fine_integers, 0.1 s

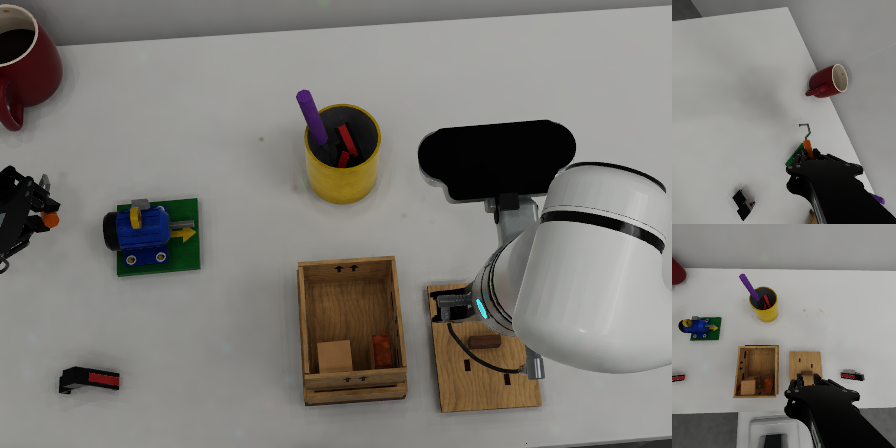R 296 -104 121, 21 -3 -98, -3 -100 2, 25. L 431 278 100, 43 -29 -85, 69 -50 52, 14. Camera 101 35 795, 39 -4 -92, -9 -100 0
29584,-10420,12068,31014,-478,3248,2546,43092,27771,10018,23504,12062,3577,1356

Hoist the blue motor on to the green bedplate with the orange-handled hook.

30112,-5152,11062,31209,-370,3138,2560,43198,28489,8778,25479,8287,6284,0
